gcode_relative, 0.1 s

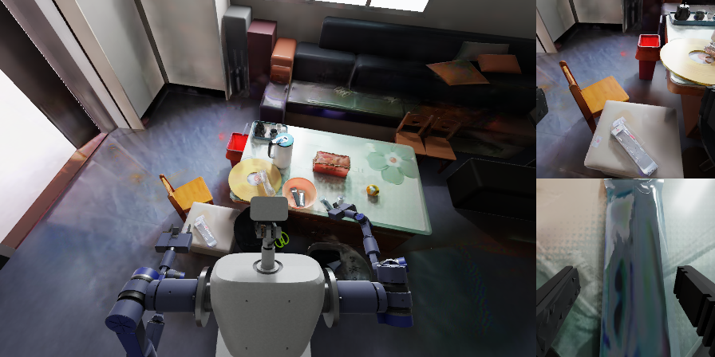R 644 -454 27, 57 34 -75, 50 -86 0, 52. L 371 439 328, 93 2 -37, 0 -100 -4, 82. Camera -116 18 1504, 56 -2 -83, 0 -100 3

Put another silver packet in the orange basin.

T1 G91 G1 X0.2 Y0.1 Z-0.3 A0.0 B0.0 C0.0 S51.9
